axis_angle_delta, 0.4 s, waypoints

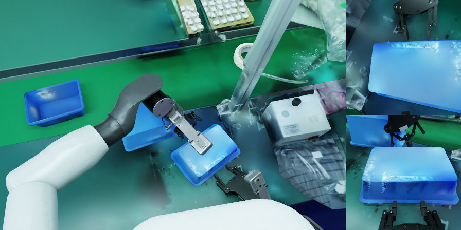R 252 -175 20, 83 38 -41, 41 -91 0, 43. L 411 -109 53, -7 -44 -90, -46 81 -36, 0. Camera 107 28 833, 43 -10 -90, -22 -97 0

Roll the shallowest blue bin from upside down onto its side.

right position: 0.6 0.2 0.1; rotation: -0.02 0.03 -1.00 0.4; gripper: 4.4
left position: -0.5 -0.2 -0.3; rotation: -0.59 0.56 -0.58 0.1
